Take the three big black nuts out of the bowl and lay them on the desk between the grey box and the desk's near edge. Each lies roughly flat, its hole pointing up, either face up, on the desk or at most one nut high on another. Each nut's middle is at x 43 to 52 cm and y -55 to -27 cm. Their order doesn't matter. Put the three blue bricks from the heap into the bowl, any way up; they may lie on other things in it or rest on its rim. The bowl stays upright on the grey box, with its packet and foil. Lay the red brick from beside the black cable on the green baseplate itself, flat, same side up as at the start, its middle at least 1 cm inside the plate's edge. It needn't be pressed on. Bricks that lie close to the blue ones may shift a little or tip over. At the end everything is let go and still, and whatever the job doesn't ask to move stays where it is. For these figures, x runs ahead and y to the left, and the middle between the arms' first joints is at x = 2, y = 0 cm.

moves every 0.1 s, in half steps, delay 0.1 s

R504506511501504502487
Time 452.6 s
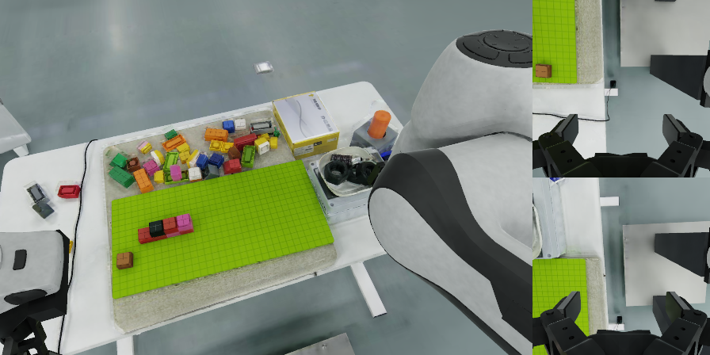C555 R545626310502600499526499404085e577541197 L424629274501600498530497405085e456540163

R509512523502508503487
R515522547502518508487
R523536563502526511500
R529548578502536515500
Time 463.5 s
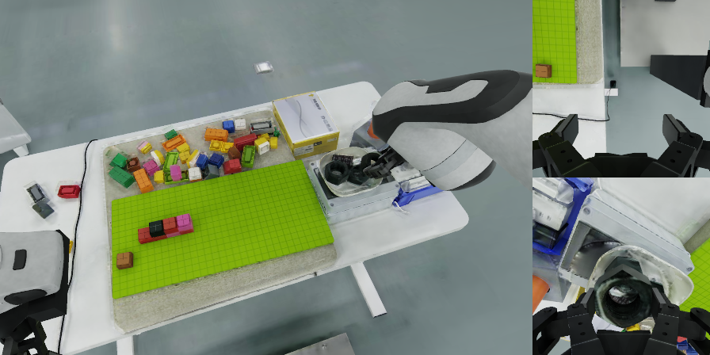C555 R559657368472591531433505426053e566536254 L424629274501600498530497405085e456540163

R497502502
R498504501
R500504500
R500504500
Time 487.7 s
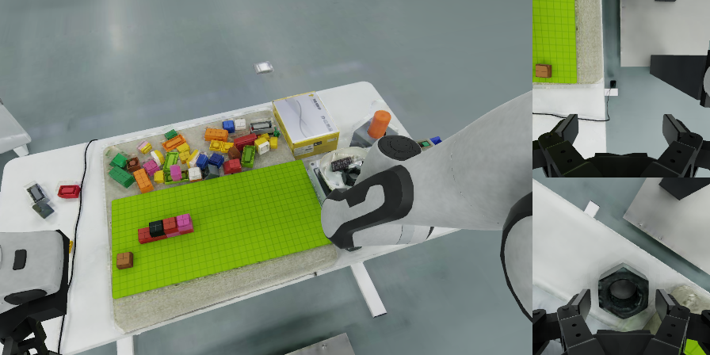C555 R550690340499600499435498424066e560541266 L424629274501600498530497405085e456540163

R500378507502530499500
R502374508502538496500
R506384518502542496500
R508394530502544496500
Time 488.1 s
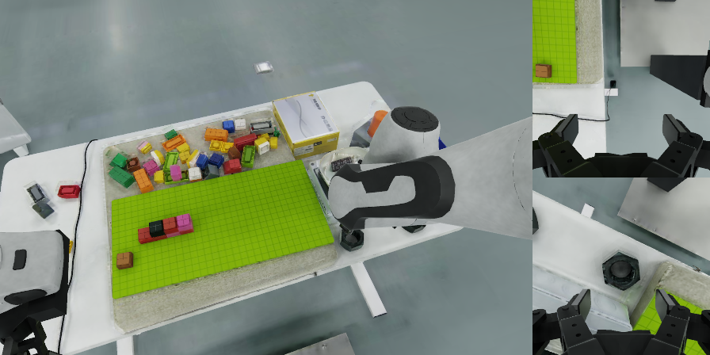C555 R549673341496600500423497436066e563536254 L424629274501600498530497405085e456540163

R511416551501544497500
R517436569500544496500
R519462586499544494500
R520482595499544494500
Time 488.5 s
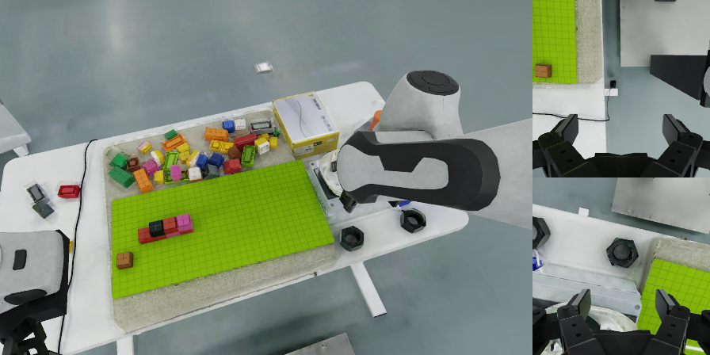C555 R549661347494600502413496452066e566534248 L424629274501600498530497405085e456540163

R520502602499542494500
R520516606497540495500
R518530603495536496500
R516534595495532496500
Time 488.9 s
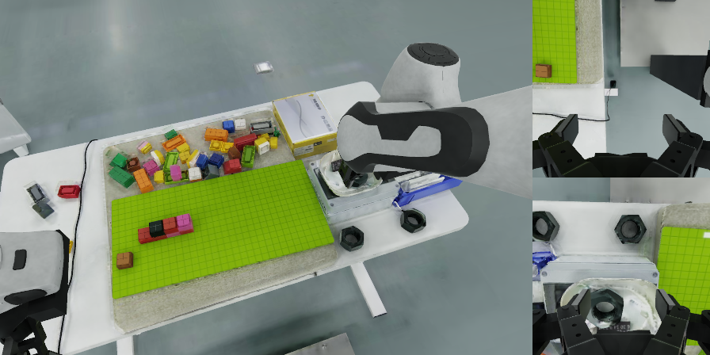C555 R550658360495600504404496471066e564536255 L424629274501600498530497405085e456540163

R512532574495524496500
R511534558496518498500
R508534546496516498500
R510532541497514499500
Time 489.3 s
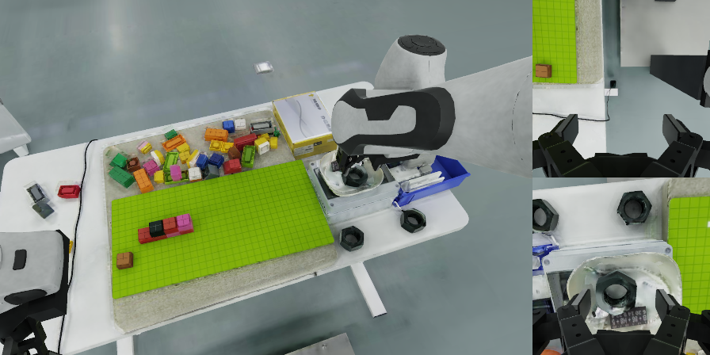C555 R551662367496600503402497479066e561539263 L424629274501600498530497405085e456540163

R508530534499512498500
R508530530499508498500
R509530527501508497500
R508526526501506497500
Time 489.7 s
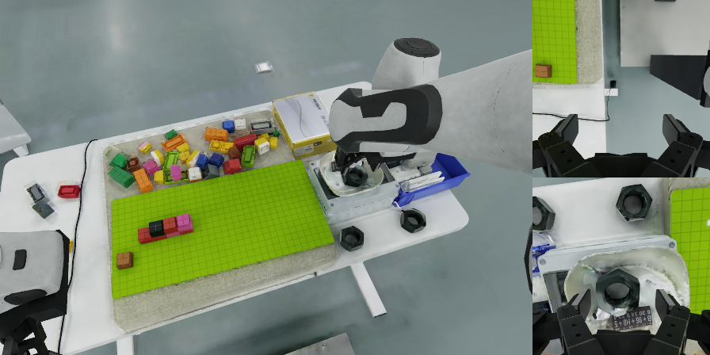C555 R551665368496600502402496482066e560540266 L424629274501600498530497405085e456540163

R508526526502506499500
R506528527502506499500
R506524527502506499500
R508520526
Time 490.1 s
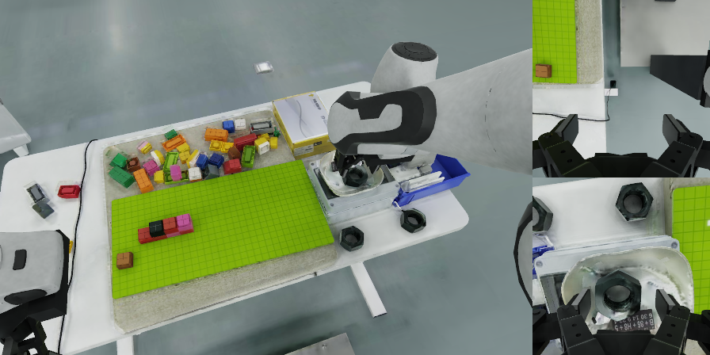C555 R551667369496600501402496482066e560541268 L424629274501600498530497405085e456540163

R508516526
R508512526
R508510526
R506510522
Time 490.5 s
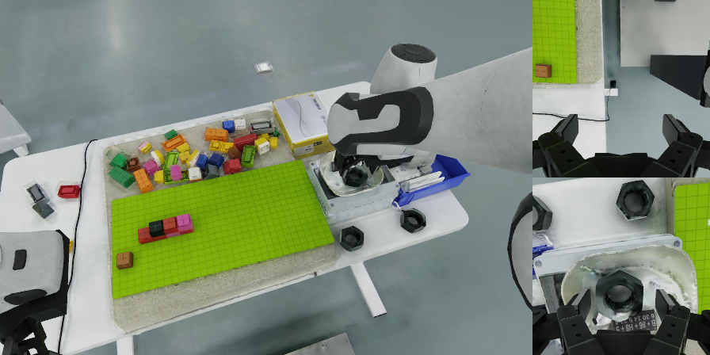C555 R552668370496600502402496483066e560542269 L424629274501600498530497405085e456540163

R502510515
R498506508
R497502502
R496498498
